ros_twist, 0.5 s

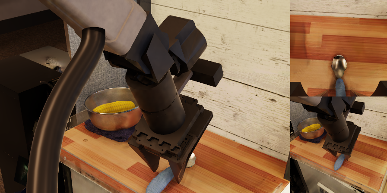R 335 3 17, 48 4 -88, 7 -100 -1, 44. Camera -67 -306 408, 67 59 -45, 66 -75 0

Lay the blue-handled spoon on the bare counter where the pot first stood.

twist: {linear: {x: 0.003, y: 0.000, z: 0.006}, angular: {x: -0.01, y: -0.02, z: 0.00}}
gripper: {position: 0.000}
